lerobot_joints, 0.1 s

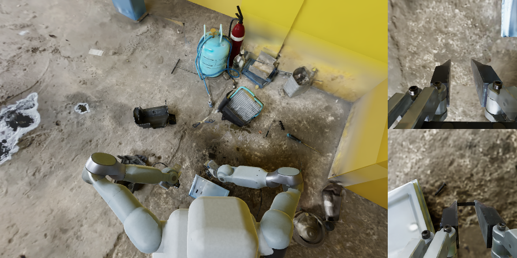R joints -12 58 -77 88 75 -27 23, 385 -20 72, 27 30 -91, 75 -66 0, 21. L joints -21 -42 106 -117 -123 23 -44, 258 198 173, 0 1 -100, -44 -90 -1, 23. Camera 53 53 1548, 40 2 -92, 2 -100 -1
{"right_j1.pos": -12.0, "right_j2.pos": 57.8, "right_j3.pos": -76.5, "right_j4.pos": 88.0, "right_j5.pos": 75.1, "right_j6.pos": -26.7, "right_j7.pos": 22.8, "right_grip.pos": 21, "left_j1.pos": -20.6, "left_j2.pos": -41.8, "left_j3.pos": 106.4, "left_j4.pos": -116.7, "left_j5.pos": -123.2, "left_j6.pos": 22.7, "left_j7.pos": -44.3, "left_grip.pos": 22}

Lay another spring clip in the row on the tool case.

{"right_j1.pos": -11.2, "right_j2.pos": 56.3, "right_j3.pos": -79.9, "right_j4.pos": 92.4, "right_j5.pos": 75.3, "right_j6.pos": -25.7, "right_j7.pos": 24.5, "right_grip.pos": 14, "left_j1.pos": -20.6, "left_j2.pos": -41.8, "left_j3.pos": 106.4, "left_j4.pos": -116.7, "left_j5.pos": -123.2, "left_j6.pos": 22.7, "left_j7.pos": -44.3, "left_grip.pos": 22}
